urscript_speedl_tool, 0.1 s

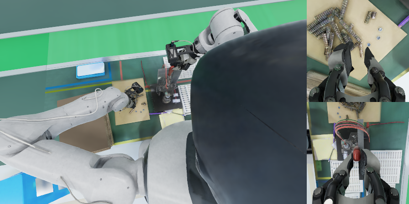R 99 517 314, -55 83 -8, -16 -1 99, 13. L -132 768 203, 19 97 19, 70 0 -71, 19. Camera 871, 0 96 26, 100 0 0

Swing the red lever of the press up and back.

speedl(in_tool([0.002, 0.007, 0.001, 0.05, -0.03, 0.03]), a=5) # right
rq_move(232) # right
speedl(in_tool([0.000, 0.000, 0.000, 0.00, 0.00, 0.00]), a=5) # left
rq_move(217) # left
